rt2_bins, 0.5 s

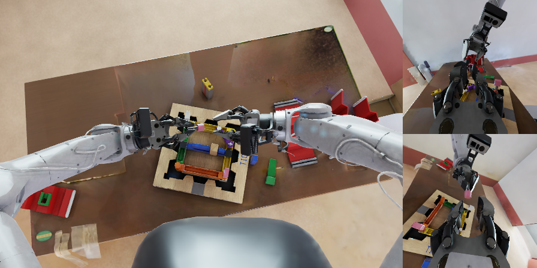R 431 -13 269, 3 98 -20, 87 7 48, 31. L 423 52 261, 17 -96 21, -97 -19 -11, 6. Camera 190 16 1005, 28 1 -96, 4 -100 0

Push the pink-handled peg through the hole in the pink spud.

0 129 127 130 128 127 128 187 128 134 132 122 124 125 255
